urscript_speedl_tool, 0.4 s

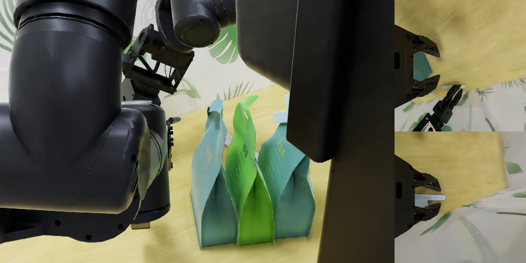R -176 726 998, -49 86 -11, -26 -3 97, 42. L -93 668 807, -6 84 55, -8 -55 83, 61. Camera 743, 0 56 83, 100 0 0

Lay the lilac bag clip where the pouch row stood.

speedl(in_tool([0.009, -0.001, -0.030, -0.02, -0.01, 0.03]), a=5) # right
rq_move(133) # right
speedl(in_tool([0.000, 0.000, 0.000, 0.00, 0.00, 0.00]), a=5) # left
rq_move(92) # left
